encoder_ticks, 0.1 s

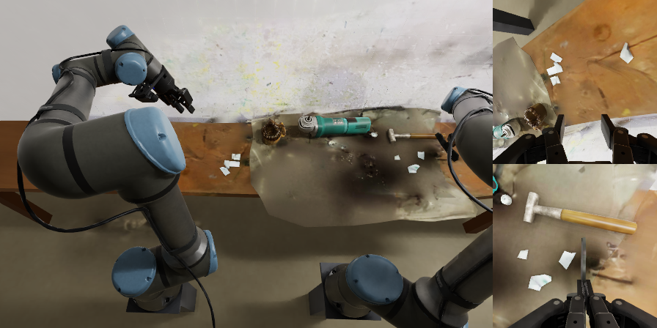R joints -123 -116 -93 -61 102 -46, 490 -712 98, 15 15 -98, 23 -97 -12, 5. L joints -70 -100 -97 -84 66 -135, 550 247 204, -6 -42 -90, 38 83 -41, 51. Camera -134 1 953, 52 3 -85, 3 -100 -1
647,726,993,1359,3203,1525,5,1253,905,943,1089,2801,515,51

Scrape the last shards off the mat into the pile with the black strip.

652,670,939,1467,3203,1528,0,1253,905,943,1089,2801,515,50
